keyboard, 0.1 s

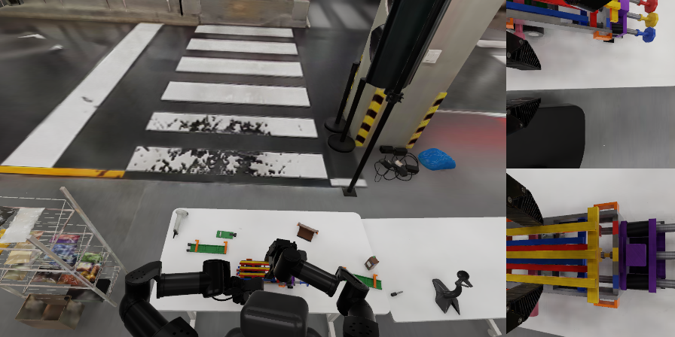R 113 1271 527, -25 97 1, -3 0 -100, 69. L 54 1274 376, 51 86 -1, -2 0 -100, 34. Camera 1398, 2 72 69, 100 -3 0

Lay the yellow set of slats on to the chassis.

R> f3 x41 L> x1
